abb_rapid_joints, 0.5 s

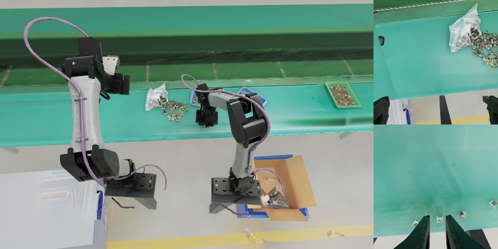R joints 25 108 65 -46 -1 26, 294 -89 25, 1 3 -100, -2 -100 -3, 14. L joints 13 75 91 -78 5 11, 279 275 307, 48 1 -88, 0 -100 -2, 90. Camera -188 -9 894, 48 1 -87, 5 -100 2
T_ROB_R: MoveAbsJ [25.2,107.6,65.0,-46.2,-1.1,26.4], vmax, fine, tool0;
T_ROB_R: g_MoveTo 14.1;
T_ROB_L: MoveAbsJ [12.7,74.9,91.2,-78.1,5.3,11.4], vmax, fine, tool0;
T_ROB_L: g_MoveTo 89.6;

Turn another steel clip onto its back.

T_ROB_R: MoveAbsJ [25.2,107.6,65.3,-47.0,-1.2,26.5], vmax, fine, tool0;
T_ROB_R: g_MoveTo 15.2;
